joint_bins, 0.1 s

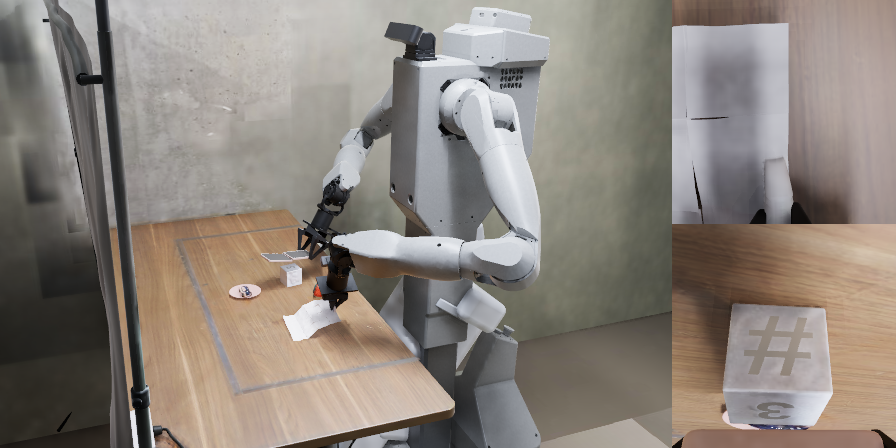R joints -7 -58 51 128 97 30 55, 389 -161 93, 52 13 -84, -24 97 0, 61. L joints 13 49 -43 -111 -16 34 67, 404 142 54, -2 -37 -93, -100 6 0, 9. Camera 956 1705 901, -32 -88 -34, -94 34 0

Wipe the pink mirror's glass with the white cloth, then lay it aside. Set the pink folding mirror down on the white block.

128 128 126 131 123 128 133 58 130 130 130 123 129 132 133 0
